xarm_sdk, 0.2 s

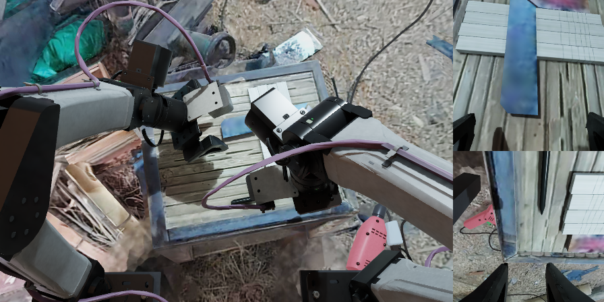R 170 -138 92, 7 -19 -98, 98 19 3, 30. L 305 25 50, 12 -70 -71, -97 -23 7, 89. Camera 2 -2 698, 36 1 -93, -1 -100 -1
right.set_servo_cartesian([169.5, -137.7, 92.0, 178.3, 11.8, 100.8])
right.set_gripper_position(282)
left.set_servo_cartesian([304.9, 25.0, 50.1, 174.3, -44.7, -72.5])
left.set_gripper_position(845)

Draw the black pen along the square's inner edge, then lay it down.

right.set_servo_cartesian([168.2, -142.3, 93.9, 178.5, 12.6, 101.2])
right.set_gripper_position(287)
left.set_servo_cartesian([322.4, 17.5, 79.5, 181.4, -49.3, -78.6])
left.set_gripper_position(850)
